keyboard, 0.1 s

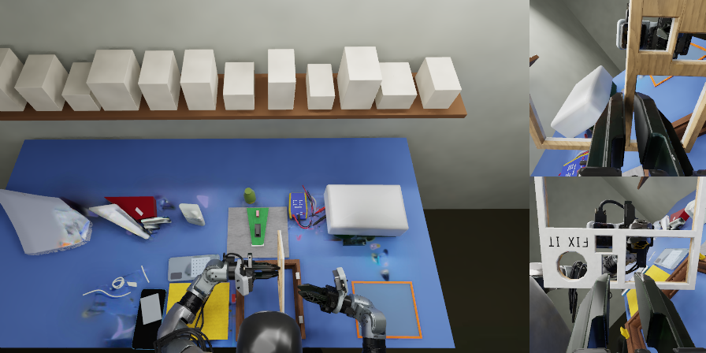R 91 951 153, -94 -22 24, -2 77 64, 19. L 27 944 204, 100 -1 -1, 0 63 -78, 8. Camera 1095, -1 89 46, 100 1 0

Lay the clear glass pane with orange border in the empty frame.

R> d17 f6 w1 l8 z5 L> a10 r1 j1 x8
